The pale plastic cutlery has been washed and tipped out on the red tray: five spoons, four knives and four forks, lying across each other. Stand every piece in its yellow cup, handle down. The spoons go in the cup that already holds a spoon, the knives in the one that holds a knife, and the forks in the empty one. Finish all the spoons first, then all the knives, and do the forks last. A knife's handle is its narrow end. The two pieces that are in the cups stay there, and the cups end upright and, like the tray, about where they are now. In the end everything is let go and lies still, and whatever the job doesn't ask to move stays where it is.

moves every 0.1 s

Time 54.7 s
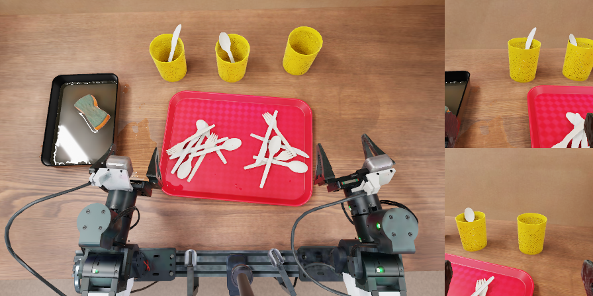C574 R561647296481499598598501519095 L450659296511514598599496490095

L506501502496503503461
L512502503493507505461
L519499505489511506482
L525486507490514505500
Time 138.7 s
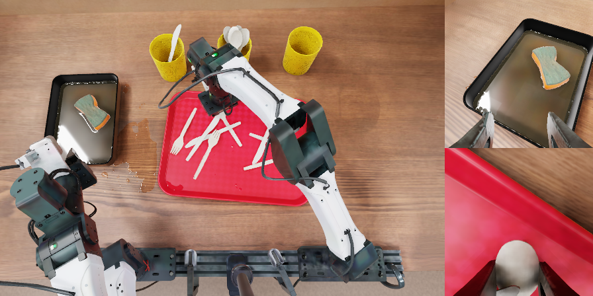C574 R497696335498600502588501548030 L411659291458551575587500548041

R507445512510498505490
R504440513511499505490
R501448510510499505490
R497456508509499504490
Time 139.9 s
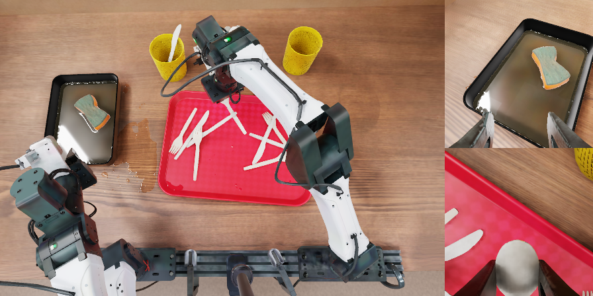C574 R498680340492599513587500549030 L411659291458551575587500548041

R500503498
R500503498
R500503498
R500503498
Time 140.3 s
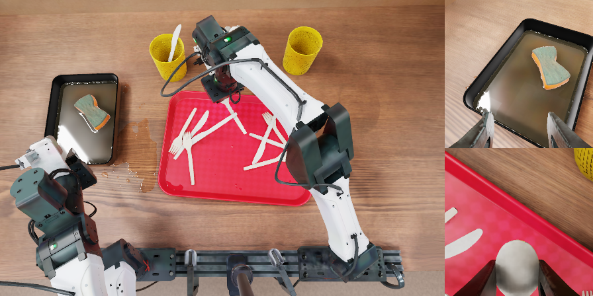C574 R498680340492599513587500549030 L411659291458551575587500548041

R500503498
R500503499
R501503499
R501503499
R501503499
R500502499
hold
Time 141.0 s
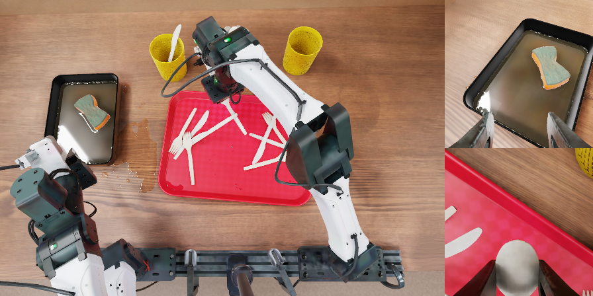C574 R499681339493599512587500549030 L411659291458551575587500548041

hold
R502505500501498500490
R503508500502495501490
R505510500504491502490
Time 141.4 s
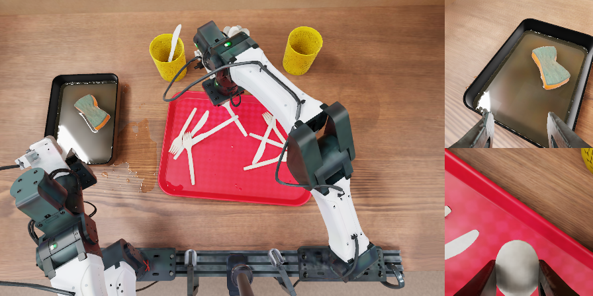C574 R499684339492599513586500551030 L411659291458551575587500548041

R507505501505489503490
R507500501504490503490
R507497502503489503490
R506498503502487503490
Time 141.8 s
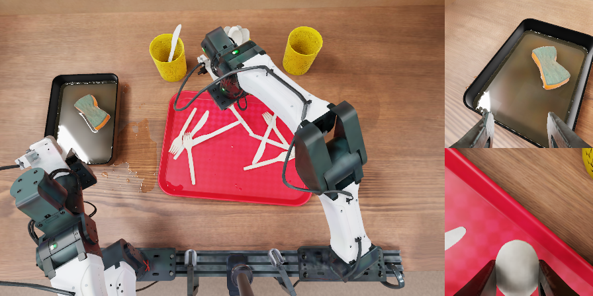C574 R501687339490598517581498559030 L411659291458551575587500548041

R505499502502486504490
R503498502501489504490
R503497501501488504490
R503496502501487504490
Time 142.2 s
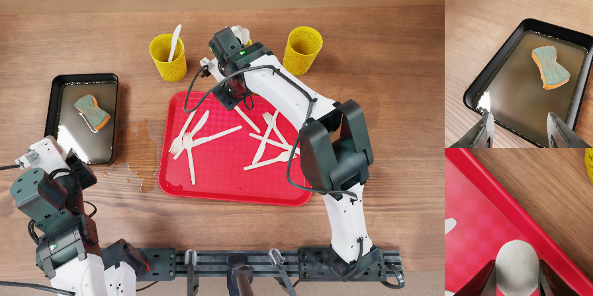C574 R504688340487598516574499568030 L411659291458551575587500548041

R502495501501489504490
R500495501501492504490
R498494501501495503490
R497494501500497503490
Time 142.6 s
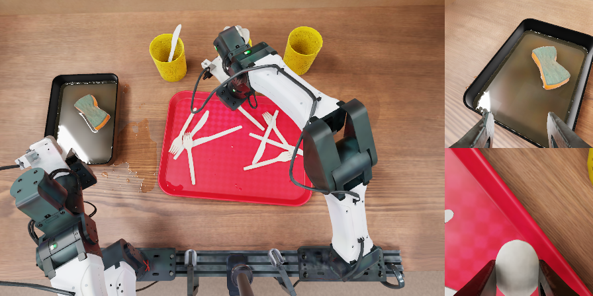C574 R505688340485598516569499573030 L411659291458551575587500548041

R497494501500498503490
R497494501500499503490
R498494502500499503490
R498495502
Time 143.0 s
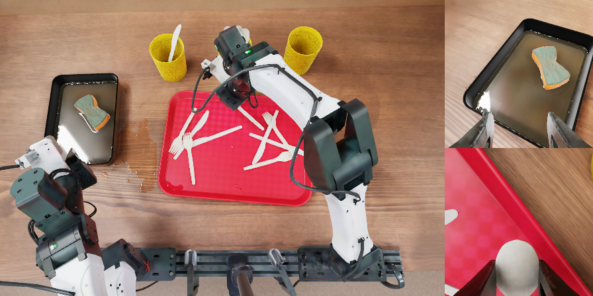C574 R504688340483597515568501574030 L411659291458551575587500548041

R499496502
R498496502
R499497502
R499497502
R499497502
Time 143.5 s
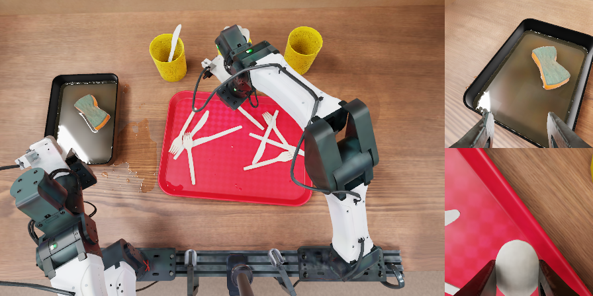C574 R504687340482597515568501574030 L411659291458551575587500548041

R499497502
hold
hold
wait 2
R500493500504500502490
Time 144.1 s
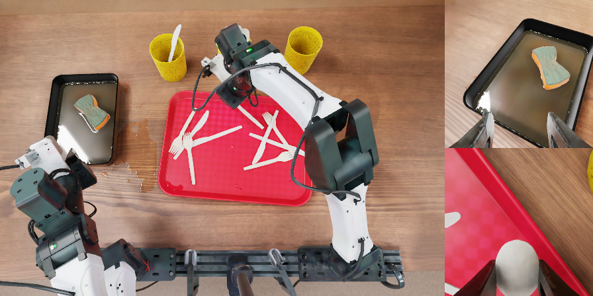C574 R504686341481597516568501574030 L411659291458551575587500548041

R500485500508499504490
R501475499513499507490
R503472496515498509490
R504473495516498510490
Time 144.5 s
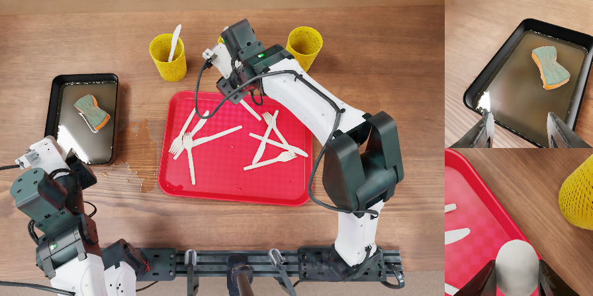C574 R502674343470589535567494574030 L411659291458551575587500548041

R505475495515498510490
R505478499514499511490
R505479503513499511490
R506481508513500512490
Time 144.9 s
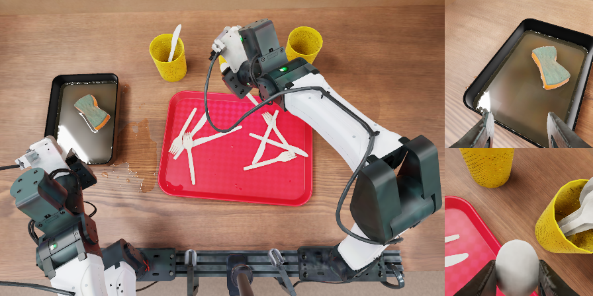C574 R503659347457572554568487572030 L411659291458551575587500548041

R506482511512500513490
R505483513511500514490
R505484514511500515490
R504486514510500516490
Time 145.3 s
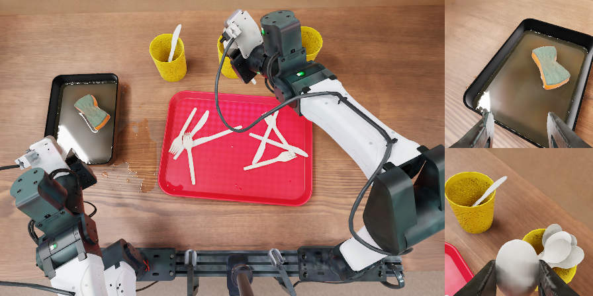C574 R504645354447550568571483568030 L411659291458551575587500548041

R504487514508500517490
R503487514507501518490
R503488515506501519490
R503493516504501520490
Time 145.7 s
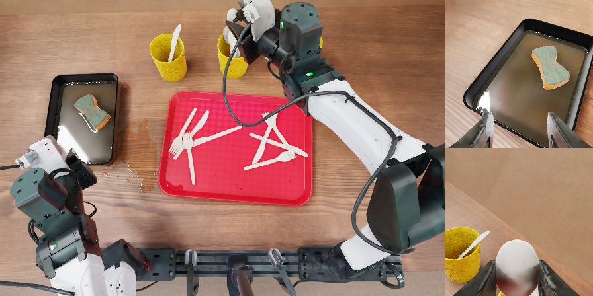C574 R505630361439522577575485564030 L411659291458551575587500548041

R503499519502501520490
R502516522497501517490
R501531526493501513490
R500542525492500509490
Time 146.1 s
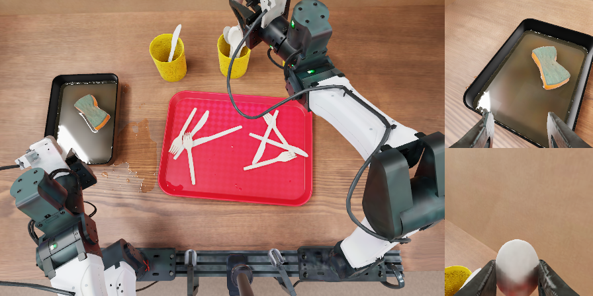C574 R507625367438504578578493562030 L411659291458551575587500548041

R500541522493500506490
R500545515494500503490
R500548510494500502490
R500555506493500501490
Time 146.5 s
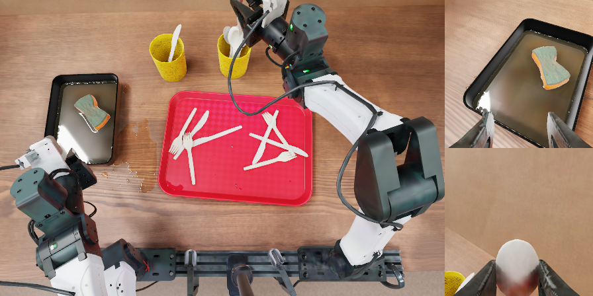C574 R508628371438499578578495562030 L411659291458551575587500548041

R500566503491500500490
R501575502490500499490
R501577501489500498490
R501565501489500499490
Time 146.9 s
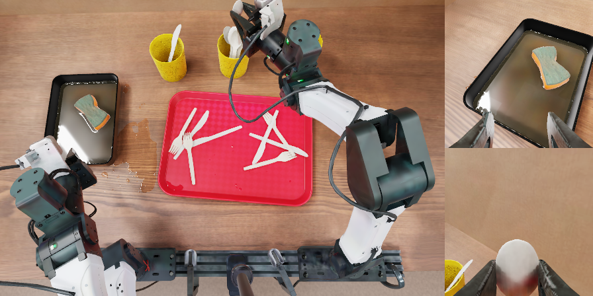C574 R508637371438499578578495562030 L411659291458551575587500548041

R502559500490500499490
R502555499492500499490
R502558499491501499490
R502555499490501499490
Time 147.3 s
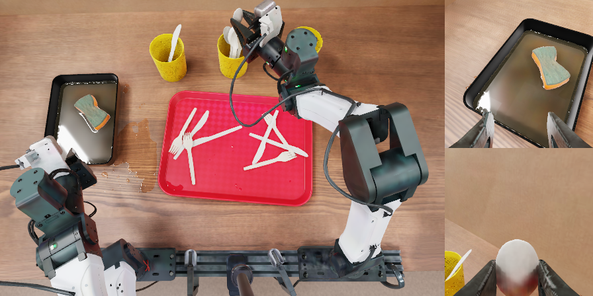C574 R508644370437500578578496562030 L411659291458551575587500548041

R502552499490501499490
R502548499491501499490
R502549499491501499490
R502551499491501499490
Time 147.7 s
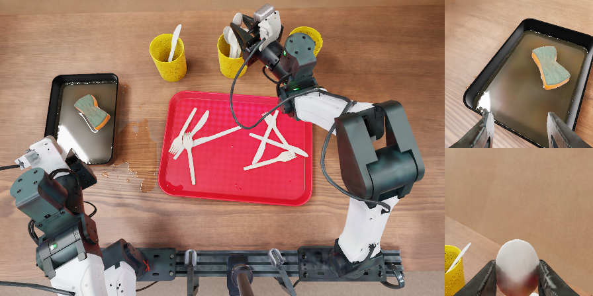C574 R508646370437500578578496562030 L411659291458551575587500548041

R502551498491501499490
R502550498491501499490
R502547498491501499490
R502544498491501499490
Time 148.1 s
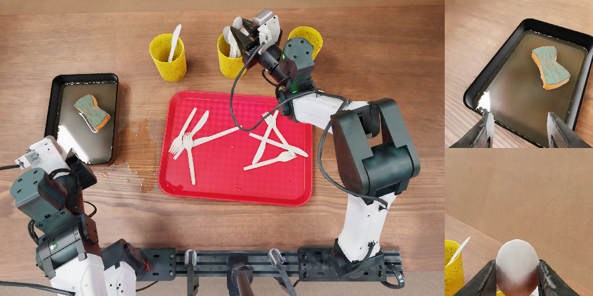C574 R508649370437500578578496562030 L411659291458551575587500548041

R503542498491501499490
R502541498491501499490
R502541498491501499490
R502541498491501499490
R502541498491501499490
R502535499492501499490
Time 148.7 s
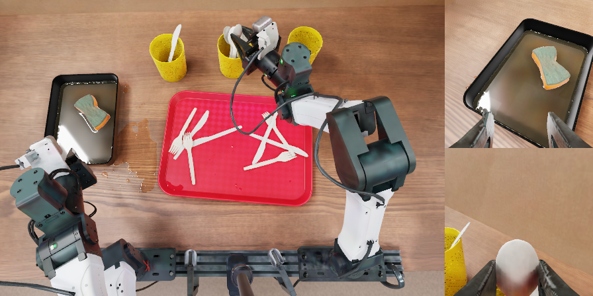C574 R508657370438504578578498563030 L411659291458551575587500548041

R502519500496501500490
R501504500499500500514
R501500500500500500512
R501500500500500500510
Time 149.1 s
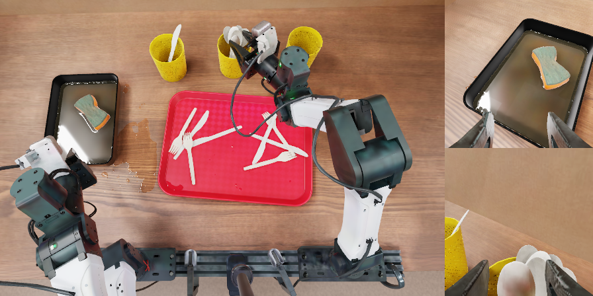C574 R508660369438506578578500563042 L411659291458551575587500548041

hold
hold
hold
hold
